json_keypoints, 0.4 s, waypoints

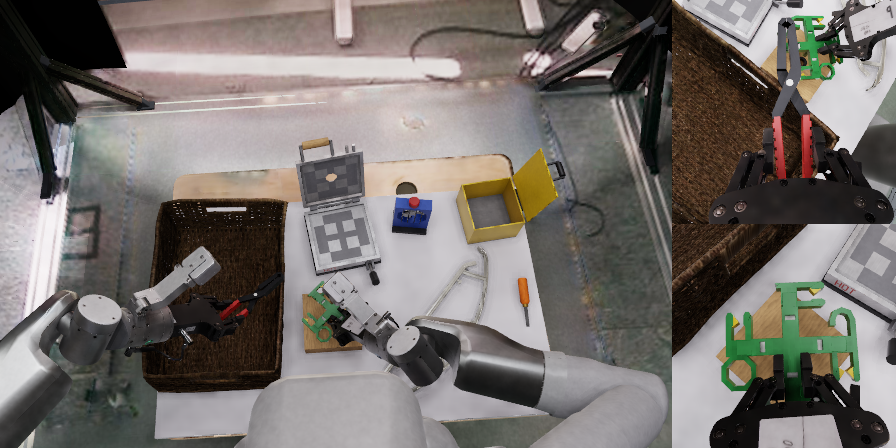R 325 -13 108, 50 44 -74, 67 -74 1, 14. L 307 174 248, 27 -61 -75, -79 -58 19, 30. Camera 14 -5 1238, 41 -1 -91, -7 -100 -2
{"right": {"points": [265.3, -66.2, 197.5, 313.9, -0.6, 108.0, 336.6, -25.4, 108.4]}, "left": {"points": [274.5, 247.3, 337.8, 286.9, 159.7, 253.0, 326.9, 188.9, 243.6]}}

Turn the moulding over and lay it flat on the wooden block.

{"right": {"points": [266.0, -61.9, 187.5, 317.8, -3.2, 96.0, 331.1, -18.2, 96.1]}, "left": {"points": [271.5, 244.9, 336.0, 292.9, 165.2, 246.7, 325.4, 188.1, 242.9]}}
